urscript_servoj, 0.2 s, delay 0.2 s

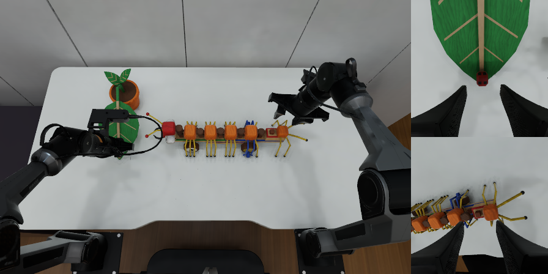R joints 2 97 -75 9 68 19, 334 -244 178, 6 19 -98, -28 -94 -19, 49. L joints -8 84 -39 5 35 -10, 272 269 100, 22 -2 -98, -4 -100 1, 49. Camera -1 -1 854, 38 -1 -93, -2 -100 1
servoj([0.0318, 1.6870, -1.3068, 0.1609, 1.1857, 0.3234]) # right
rq_move(129) # right
servoj([-0.1327, 1.4628, -0.6816, 0.0807, 0.6190, -0.1779]) # left
rq_move(130) # left

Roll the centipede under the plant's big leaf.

servoj([0.0064, 1.6718, -1.3114, 0.2133, 1.1862, -0.0786]) # right
rq_move(128) # right
rq_move(132) # left
